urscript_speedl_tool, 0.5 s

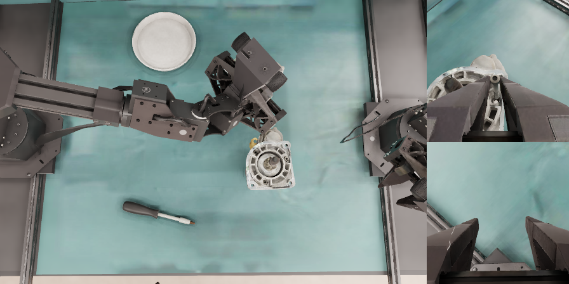R 340 598 22, -30 91 -29, -70 -1 71, 39. L 109 573 237, 61 54 57, 67 3 -74, 7. Camera 799, 2 98 19, 100 -2 0

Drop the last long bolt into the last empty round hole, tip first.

speedl(in_tool([0.000, 0.000, 0.000, 0.00, 0.00, 0.00]), a=5) # right
rq_move(108) # right
speedl(in_tool([-0.020, -0.002, 0.012, 0.00, 0.00, 0.00]), a=5) # left
rq_move(255) # left
